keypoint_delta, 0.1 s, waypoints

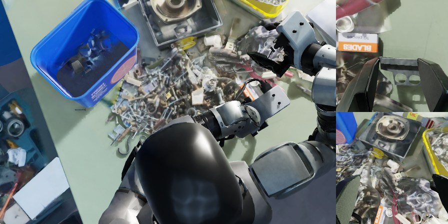R 201 812 318, -61 59 53, 68 5 73, 82. L 212 979 197, 38 89 27, 54 2 -84, 42. Camera 1016, 0 98 20, 100 0 0

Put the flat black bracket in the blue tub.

R500500500 L502486499480499531525502462
